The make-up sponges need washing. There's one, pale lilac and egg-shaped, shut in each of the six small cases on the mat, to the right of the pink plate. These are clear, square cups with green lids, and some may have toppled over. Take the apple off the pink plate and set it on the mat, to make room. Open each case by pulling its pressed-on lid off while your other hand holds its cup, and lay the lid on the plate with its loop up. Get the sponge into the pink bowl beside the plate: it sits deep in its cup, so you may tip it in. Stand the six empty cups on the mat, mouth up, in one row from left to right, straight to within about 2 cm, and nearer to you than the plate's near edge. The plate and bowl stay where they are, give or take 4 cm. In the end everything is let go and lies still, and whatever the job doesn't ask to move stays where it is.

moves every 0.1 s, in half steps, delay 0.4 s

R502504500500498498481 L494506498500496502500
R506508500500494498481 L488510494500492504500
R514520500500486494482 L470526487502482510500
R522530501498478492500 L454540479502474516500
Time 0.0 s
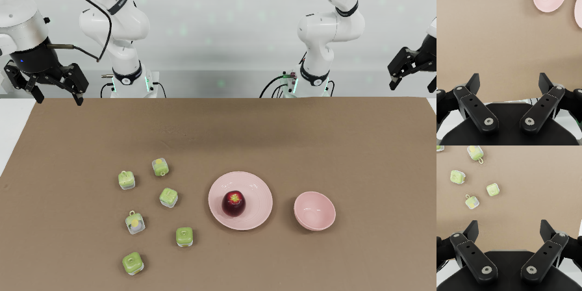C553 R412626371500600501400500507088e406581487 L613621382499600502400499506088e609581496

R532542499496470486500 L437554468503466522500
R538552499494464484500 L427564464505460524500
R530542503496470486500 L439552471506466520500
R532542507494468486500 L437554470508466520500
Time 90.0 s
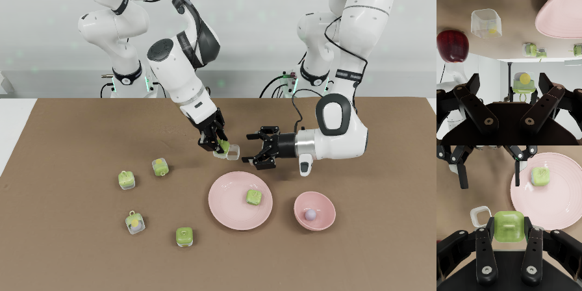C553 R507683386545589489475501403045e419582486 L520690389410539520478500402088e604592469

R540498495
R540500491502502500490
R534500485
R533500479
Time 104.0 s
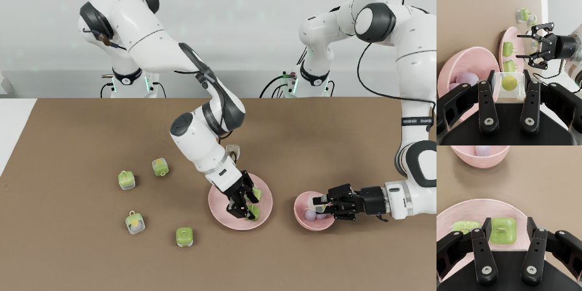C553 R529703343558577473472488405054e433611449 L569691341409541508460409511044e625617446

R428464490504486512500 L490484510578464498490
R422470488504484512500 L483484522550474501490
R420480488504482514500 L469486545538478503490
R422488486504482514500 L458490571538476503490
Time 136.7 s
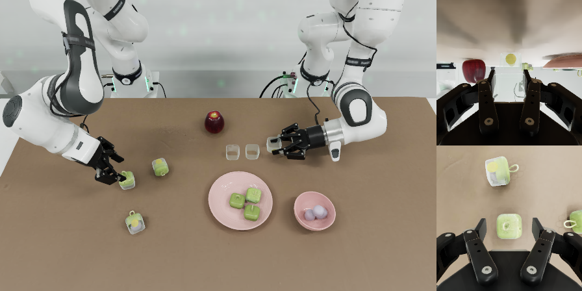C553 R430697372546588513526500404068e401586472 L547705403408539499501500400044e610587479

hold
hold
hold
hold
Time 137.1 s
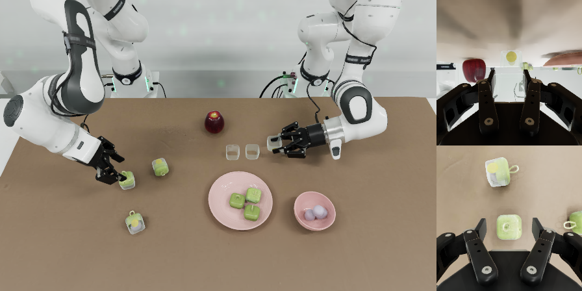C553 R431697372545588513527500404068e401586472 L548705403408539498502499400044e610586480

hold
R500506500 L500504498
R500512500 L500510498
R500526500 L500522500
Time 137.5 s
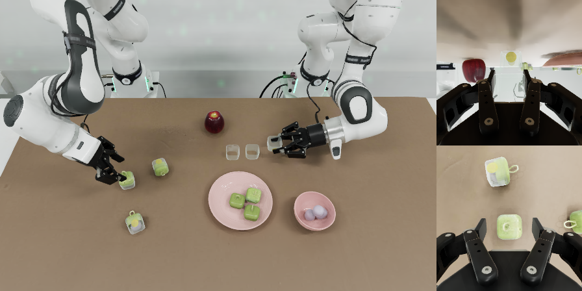C553 R430697372545588513526501403068e401586472 L548705403408539498502499400044e610586480

R500536498 L500530498
R500536494 L498534498
R500540490 L498536496
R500540486 L496538494
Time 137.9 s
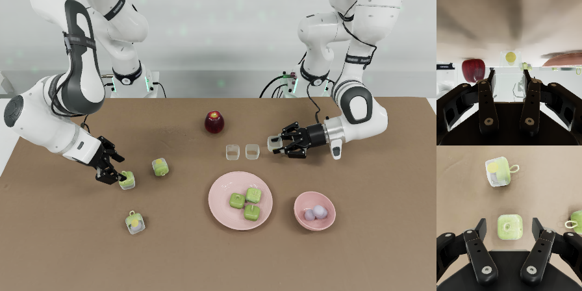C553 R430698372545588513526501403068e401586472 L548705403408539498502499400044e610586480

R500540482 L498538492
R502540480 L498538492
R502538480496496498500 L496534490
R502538480496496496500 L496532490
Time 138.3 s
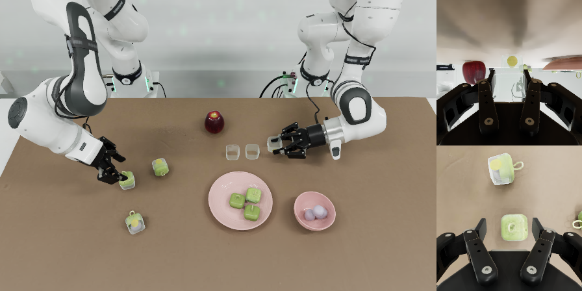C553 R430701374545588513525502403068e401586472 L548707404408540497503501400044e610587480

R502538480496496496500 L496532488
R500532480496496496500 L496528486
R502528480496496496500 L496524486
R502522480494496496500 L496520486
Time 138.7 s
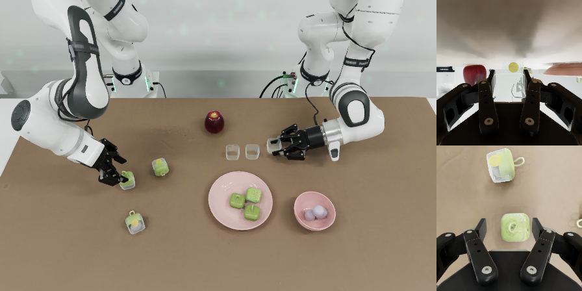C553 R430703374544589513525502403068e401587471 L549710404408540497503501400044e610587478

R502520480494496498500 L496516484
R502518480494496498500 L496516484
R502518482496496496500 L496516484
R502518482496496496500 L496516484
